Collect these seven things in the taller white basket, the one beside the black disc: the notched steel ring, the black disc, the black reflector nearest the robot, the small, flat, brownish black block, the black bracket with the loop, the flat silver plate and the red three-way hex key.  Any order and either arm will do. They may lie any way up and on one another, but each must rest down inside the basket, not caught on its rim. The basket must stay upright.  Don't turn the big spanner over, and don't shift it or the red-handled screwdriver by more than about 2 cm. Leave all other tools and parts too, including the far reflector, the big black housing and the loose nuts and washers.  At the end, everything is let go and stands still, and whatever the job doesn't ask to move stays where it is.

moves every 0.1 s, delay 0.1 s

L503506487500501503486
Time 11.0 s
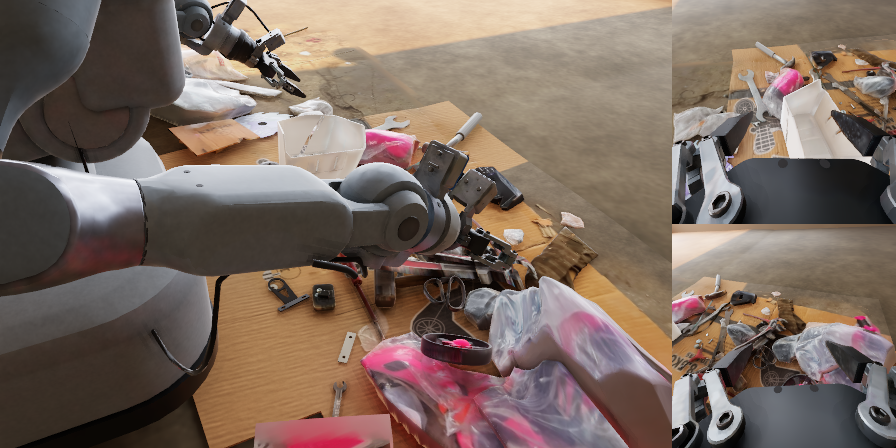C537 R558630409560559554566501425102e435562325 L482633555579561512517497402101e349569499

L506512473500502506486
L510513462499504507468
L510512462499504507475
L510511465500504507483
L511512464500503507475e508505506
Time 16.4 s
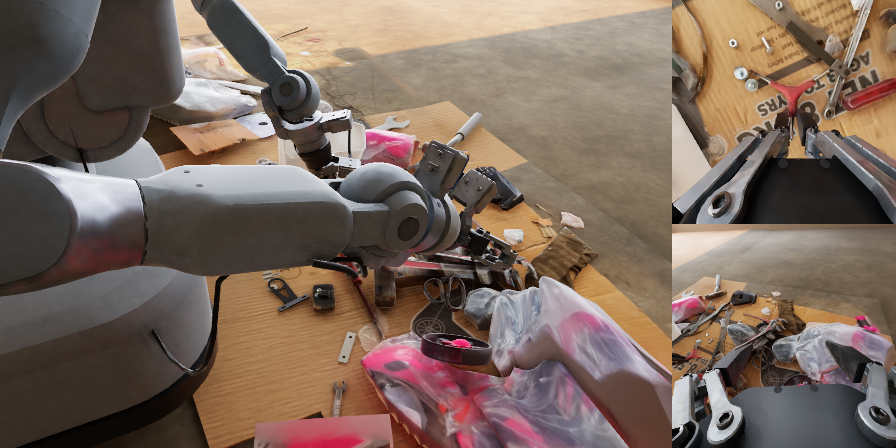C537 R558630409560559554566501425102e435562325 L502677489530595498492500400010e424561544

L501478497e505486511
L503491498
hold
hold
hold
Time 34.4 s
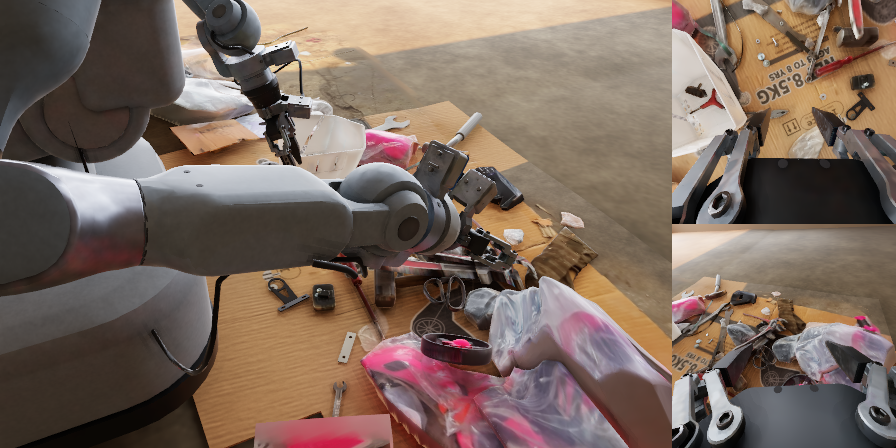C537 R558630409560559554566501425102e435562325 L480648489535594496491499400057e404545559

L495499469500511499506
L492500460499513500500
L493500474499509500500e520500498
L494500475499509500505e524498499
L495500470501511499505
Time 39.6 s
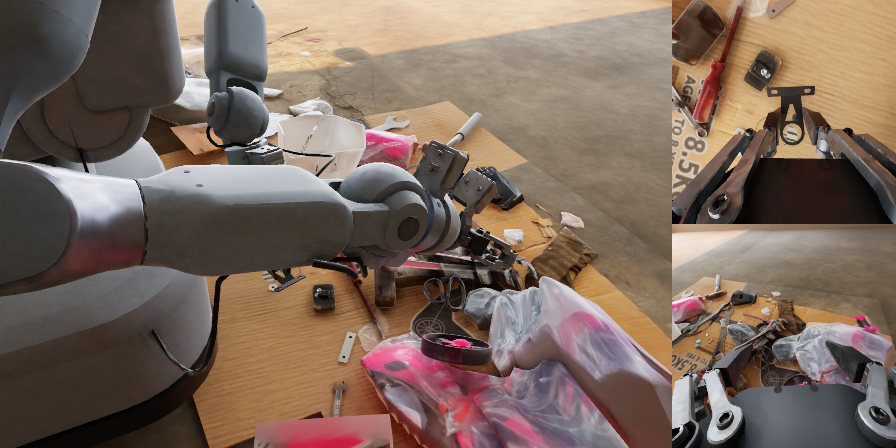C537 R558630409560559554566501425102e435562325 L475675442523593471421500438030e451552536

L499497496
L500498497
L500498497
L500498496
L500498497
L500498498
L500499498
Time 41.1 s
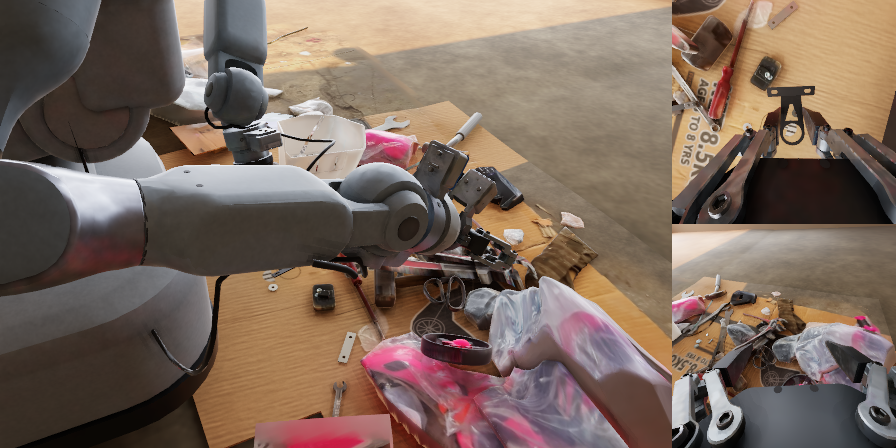C537 R558630409560559554566501425102e435562325 L474665446520593470418500443030e452543541

L504474546503506501490e506448524
L506481539503505500490e509454515
L505485536503505500490
L502491526502503500490
L503491526501503500490
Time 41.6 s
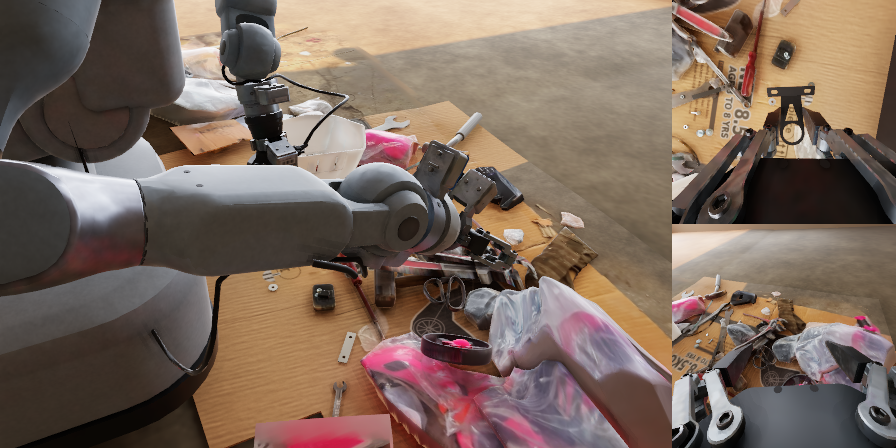C537 R558630409560559554566501425102e435562325 L477655465517595473414501449030e453523551

L502489529501505501490e501467508
L507487539503504501490e500462508
L505490527503503500490
L504492527502503500490
L501491530501504501490
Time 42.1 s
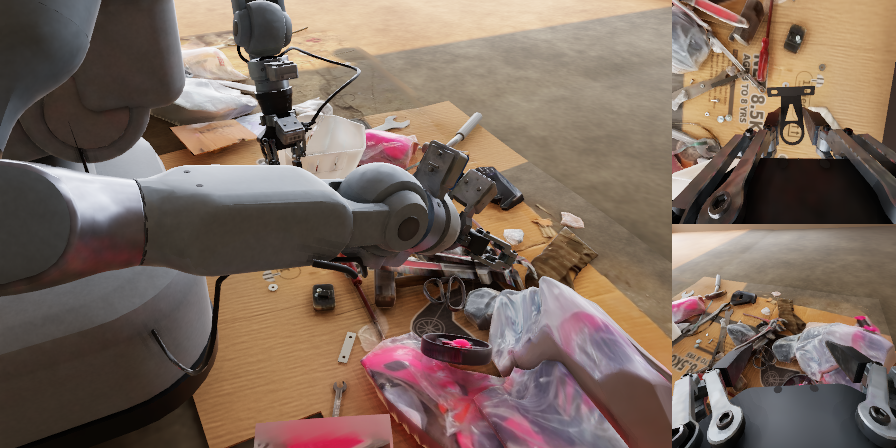C537 R558630409560559554566501425102e435562325 L478650476514595473411501455030e452512554

L506490540503504500490
L505493528502503500490
L505495528502503500490
L504495533502504501490
L507494542503503501490
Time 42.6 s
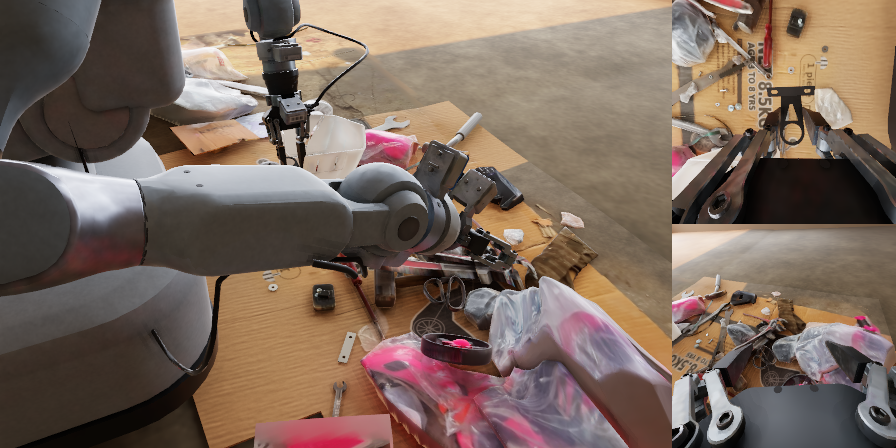C537 R558630409560559554566501425102e435562325 L480646492510596474407500463030e448501557

L506496530
L505498530502502500490
L503498533502504500490
L506498542503504500490
L504498529502503500490
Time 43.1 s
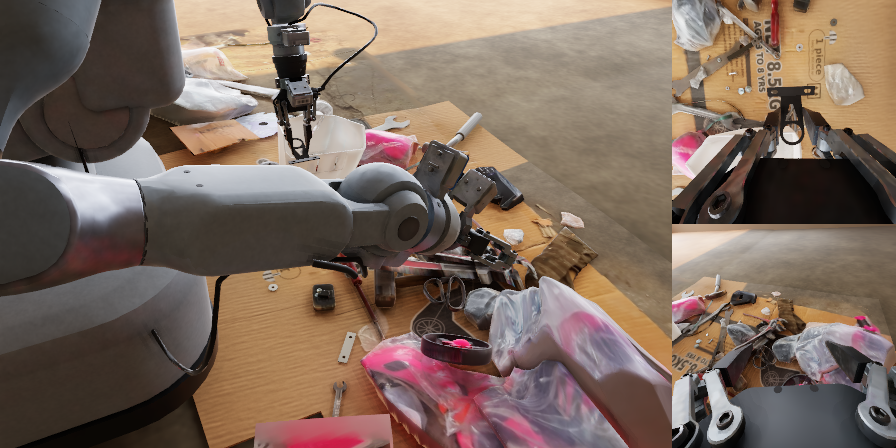C537 R558630409560559554566501425102e435562325 L482644507508597476405501469030e444495559

L504499530502503500490e490497505
L504500534502504501490e489498505
L508500541502503501490
L507499529
L504504531502502500490
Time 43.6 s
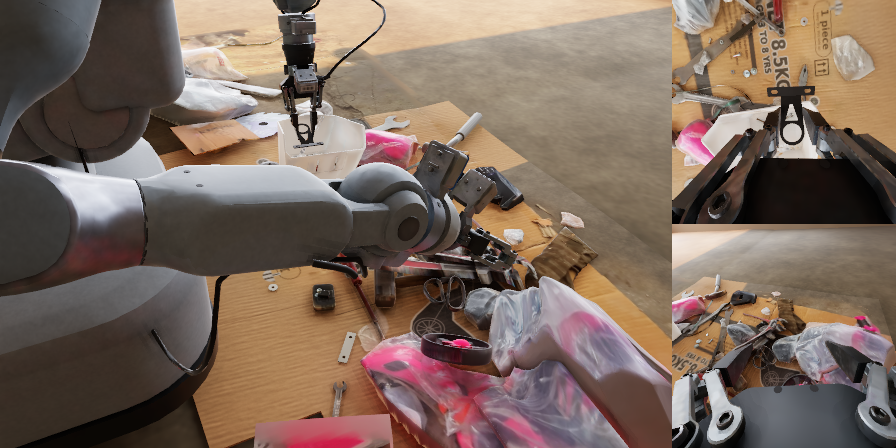C537 R558630409560559554566501425102e435562325 L484643520506597478403500475030e441493560

L503507533502504500490
L504509541503504501490
L502506528502502501490
L502516522503502500490e502513500
L501527519502504501490
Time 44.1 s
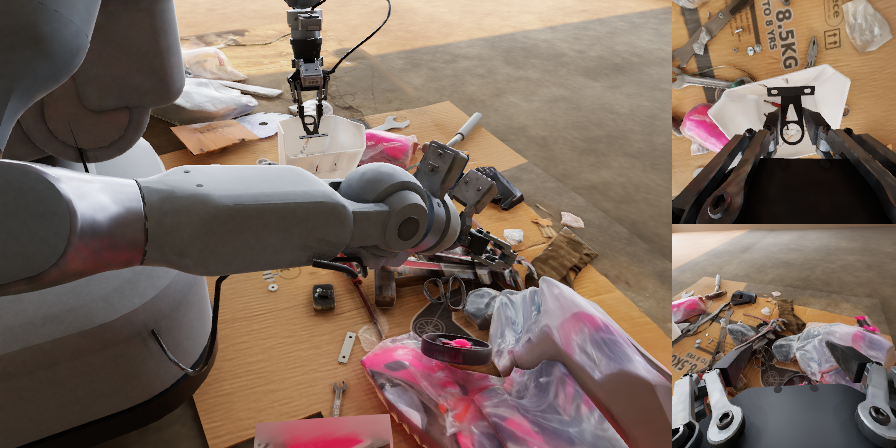C537 R558630409560559554566501425102e435562325 L487646534505598481402501480030e442494560

L501534520502505501490
L503533513502503500490
L501530505
L499526499500501501490
L500519500
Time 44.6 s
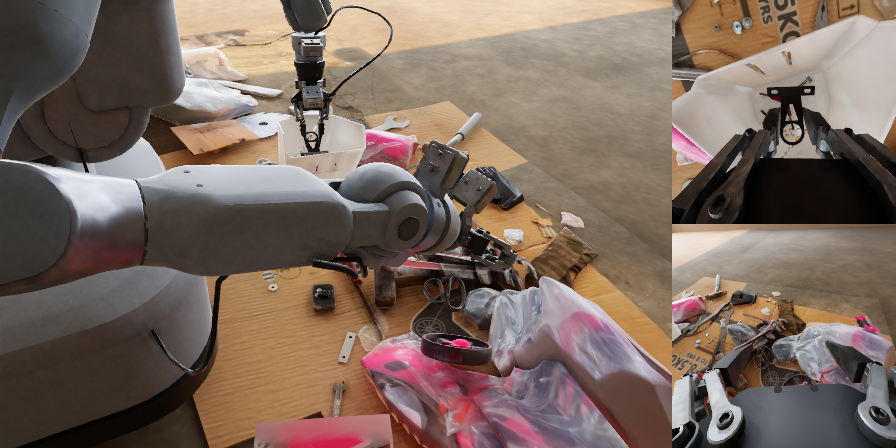C537 R558630409560559554566501425102e435562325 L487662539502598482401500486030e447505558

L501515501e499515499
L501513501e497514500
L500511500
L499509500
L500508500
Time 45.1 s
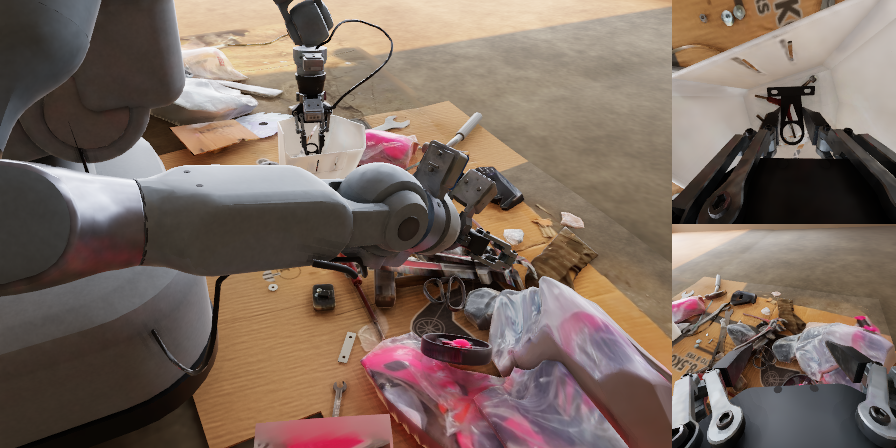C537 R558630409560559554566501425102e435562325 L487668539502598482401499486030e448512557

L500509500
L501509500
L500508500
L500504500
hold
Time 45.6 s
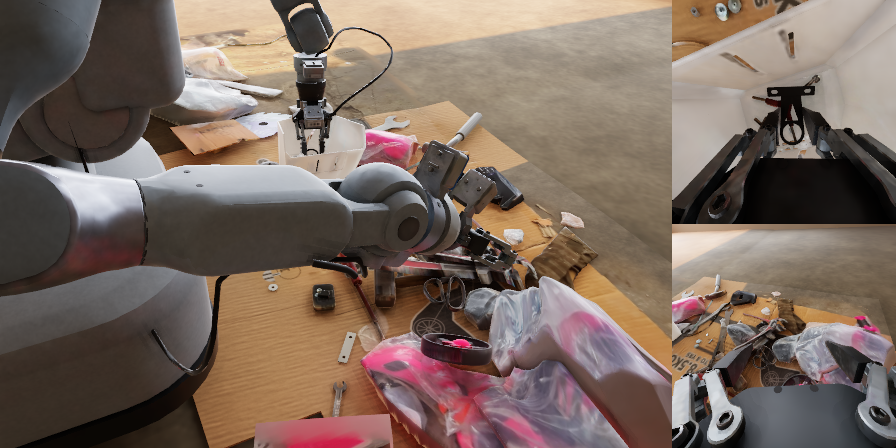C537 R558630409560559554566501425102e435562325 L487671539502598482401499486030e449514556

hold
hold
L501500500500500500514
L501500500500500500513
L500500500500500500511
hold
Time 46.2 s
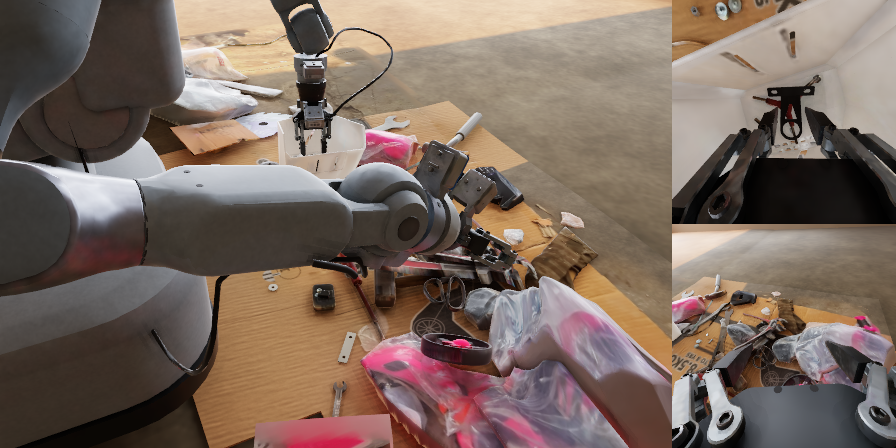C537 R558630409560559554566501425102e435562325 L488671539502598482401499486041e449514556

hold
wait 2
L499486502
L499472503
L502455502500500499500
L501447498498501499500
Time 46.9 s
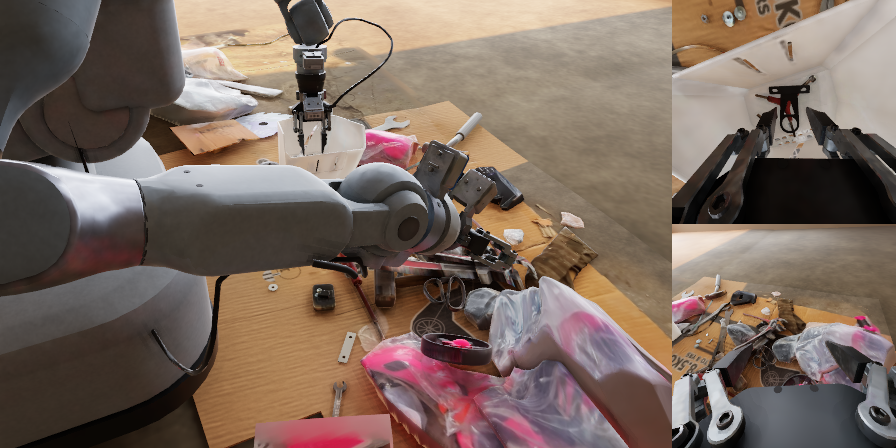C537 R558630409560559554566501425102e435562325 L487662539502598482401500486041e446508558

L502458484497501499509e479474511
L504473473497501499509e486488507
L505481462495501499506
L507488462496501499510
L506494463497501499509
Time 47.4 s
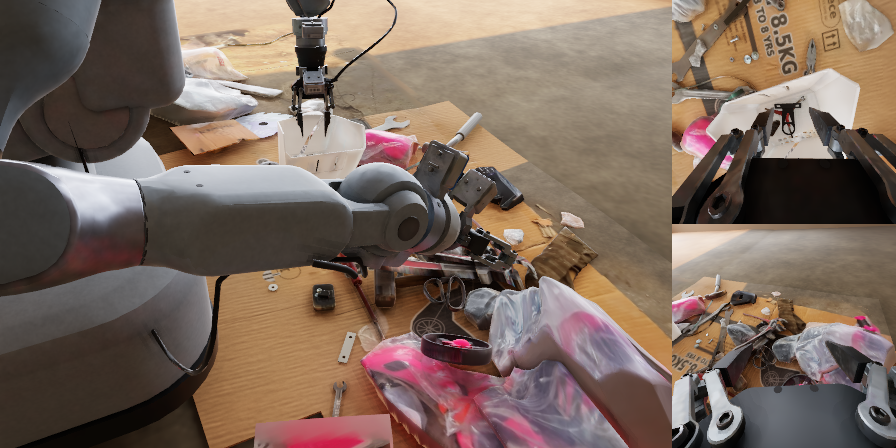C537 R558630409560559554566501425102e435562325 L489648528503597477401500487051e441499561

L505498461496501499507
L502499475
L502500476498501500508
L505501470498500500508
L506500460497501499506e505514497
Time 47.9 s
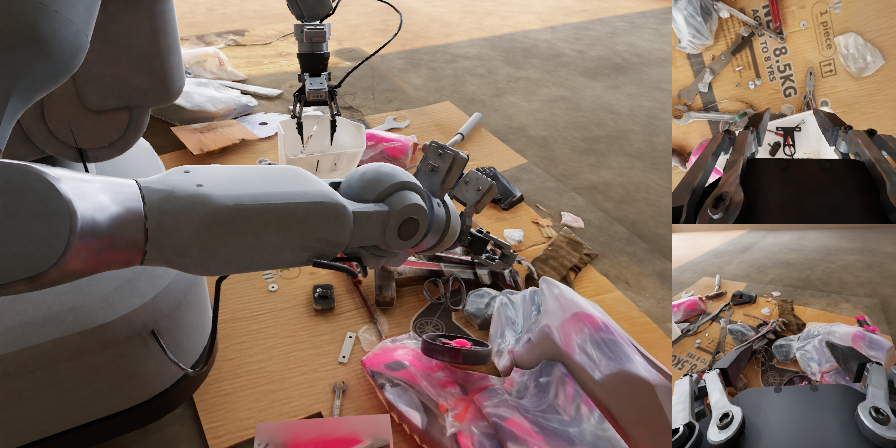C537 R558630409560559554566501425102e435562325 L491647512504596472401500487063e444501560

L503500475e499511500
L502500474497500500508
L504501470497500500508
L505501461496501499506
L503501475
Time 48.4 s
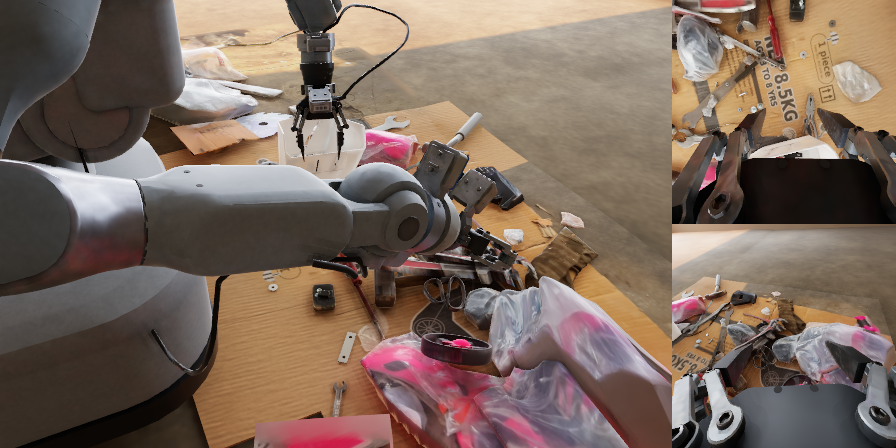C537 R558630409560559554566501425102e435562325 L494648497505594468401501488072e447506558

L502502476498501500509
L504503470498500500509
L506503461497501499507e507519493
L503502476e501514498
L502503475497500500500
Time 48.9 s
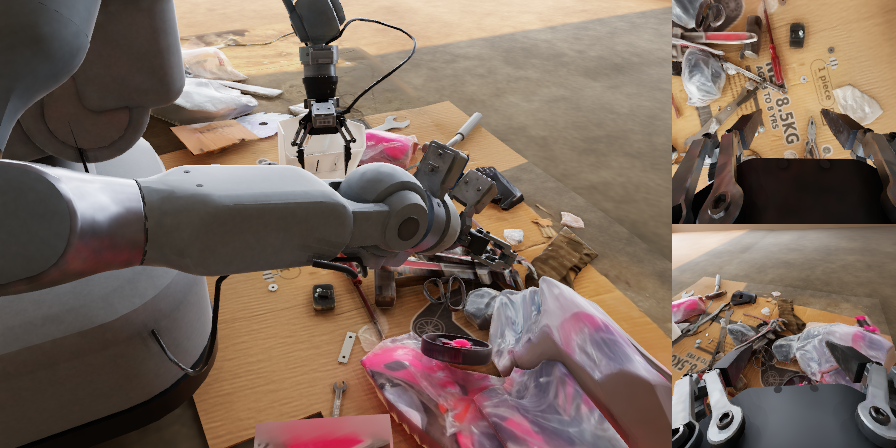C537 R558630409560559554566501425102e435562325 L495649483505593464401501489081e452512554

L504505470497500499500
L505507462497501499500
L503505477
L504506478498500500500
L506509473497500499500e505520491
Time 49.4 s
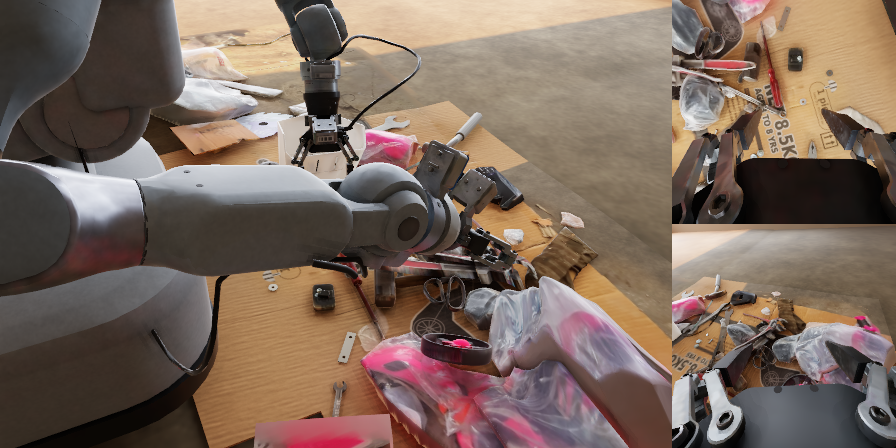C537 R558630409560559554566501425102e435562325 L497651471505592460401502490081e456518550

L505510464496501499500e507525487
L503507478
L505507479
L506510473498500499500
L505511462496501499500
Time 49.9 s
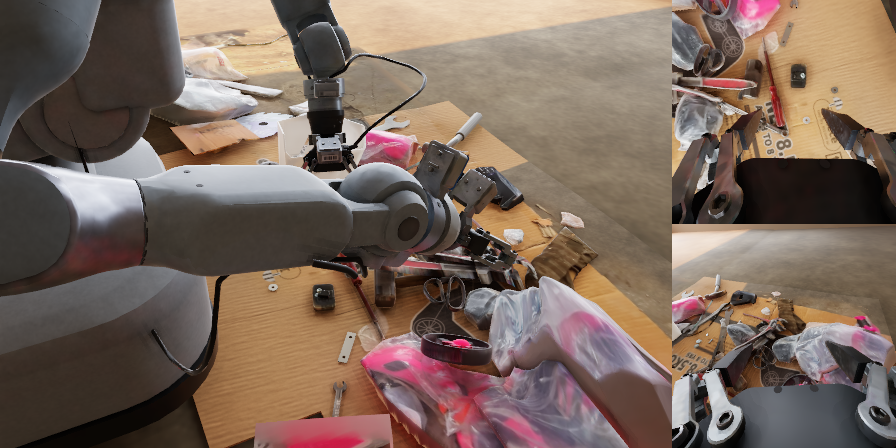C537 R558630409560559554566501425102e435562325 L499656456506589456400503491081e459527545

L503508479
L505508479498500500500e501518490
L507510473498500499500e501523487
L505512463497500500500
L503508477
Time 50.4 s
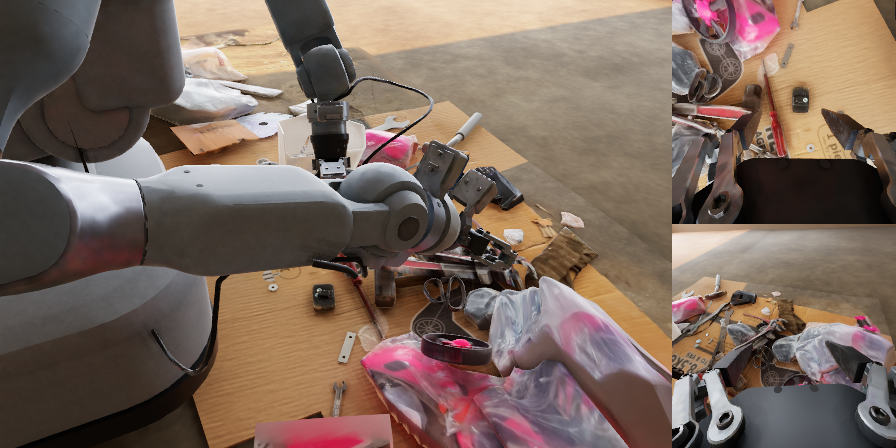C537 R558630409560559554566501425102e435562325 L501661441506587451400503492081e462536537

L505508480498499499500
L506510474497500499500
L504512463496501500500e499528479
L504508478e494522488
L504511481498499500500
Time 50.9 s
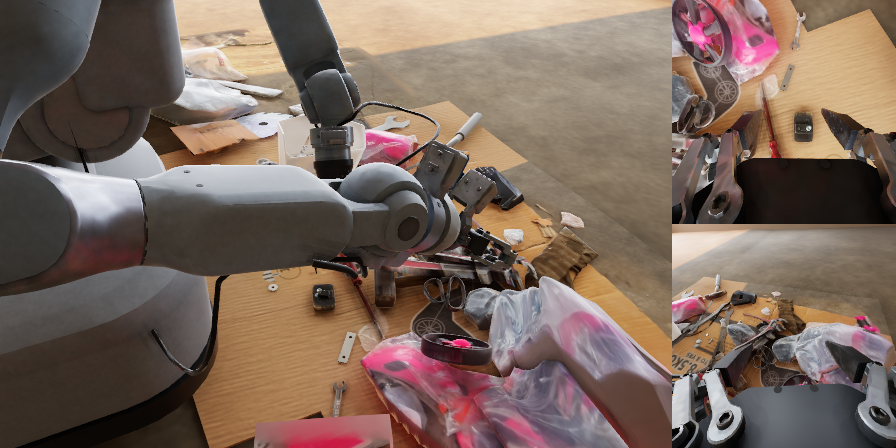C537 R558630409560559554566501425102e435562325 L502665430506585448400503493081e463544530

L506514478498499499500
L504515475
L503513481498500499500e494521484
L504508490e491517492
L502508493
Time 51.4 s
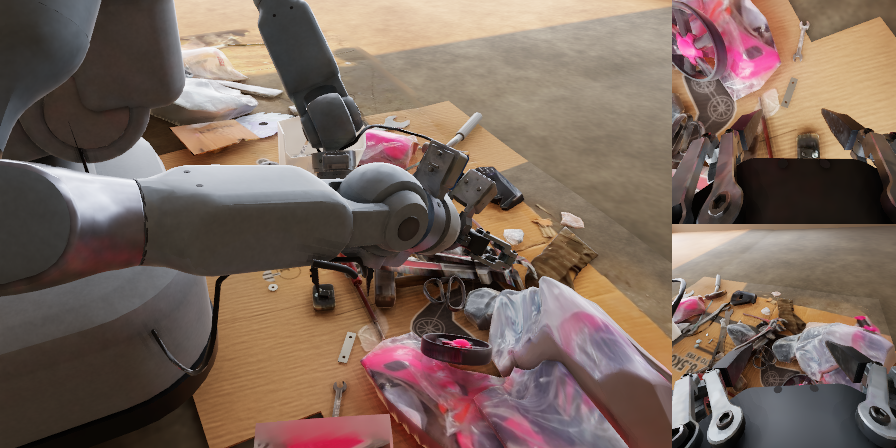C537 R558630409560559554566501425102e435562325 L504671419508583445400504492081e462553522

L502508493
L502508493499500500500
L501507494e493512493
L502508497e491513495
L501506495
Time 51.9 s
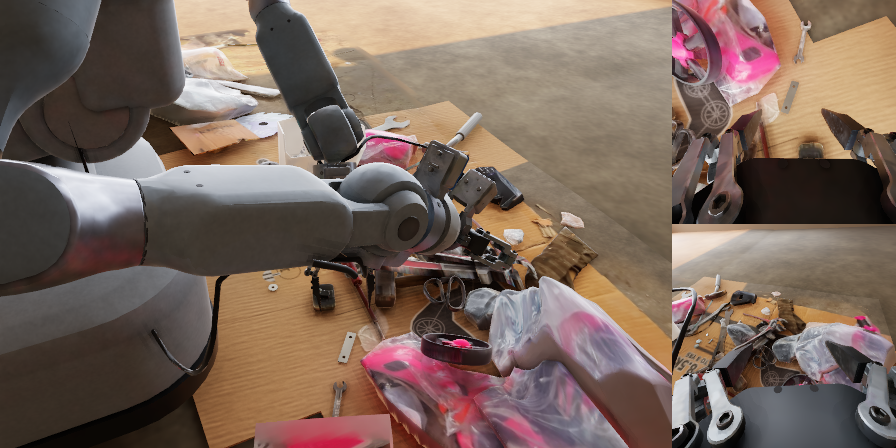C537 R558630409560559554566501425102e435562325 L505674416508582444400504492081e460558519

L502506496499500500500
L502506495
L501505498
Le495505499
Le495504501
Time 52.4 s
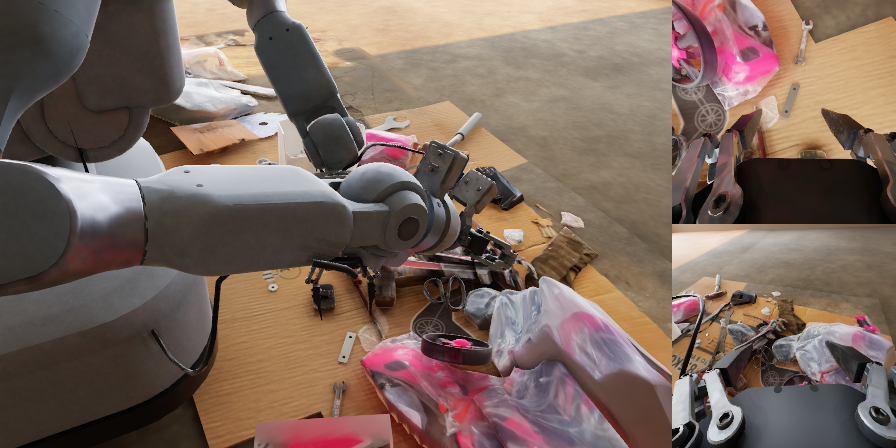C537 R558630409560559554566501425102e435562325 L505676414508582443400504493081e459561516

hold
L501500502
L501500502
hold
hold
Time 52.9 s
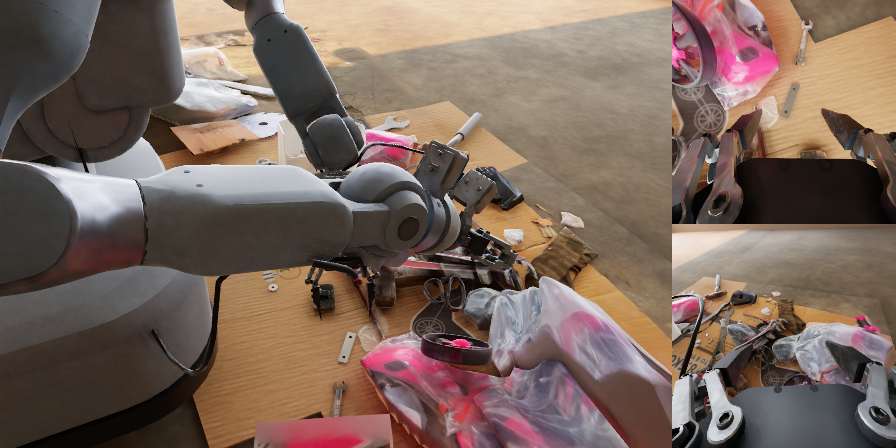C537 R558630409560559554566501425102e435562325 L505676414508582443400504492081e458562515

hold
L501510493500499501509
L502520486500499501509
L500523482500500501507
L499523486
L500516494e490514484
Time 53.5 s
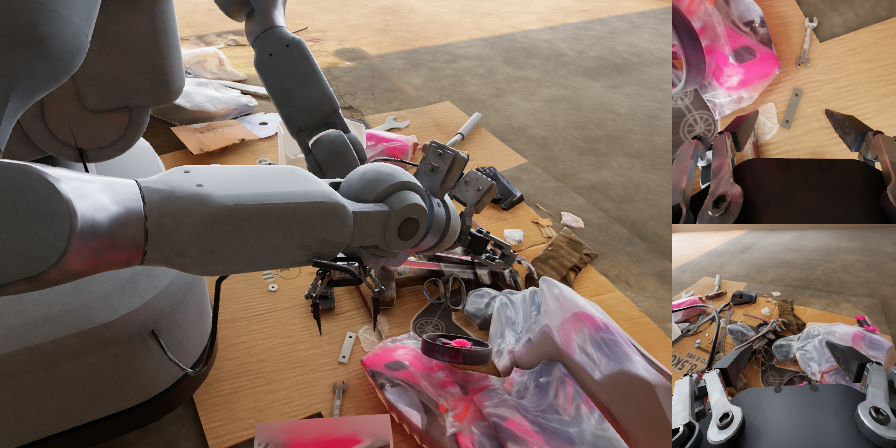C537 R558630409560559554566501425102e435562325 L506682409507582443400503492089e458565509

L499509498e489512492
L500502498499498501460
L500501499499499500460
L499501499500500500460
L499501499500500500460
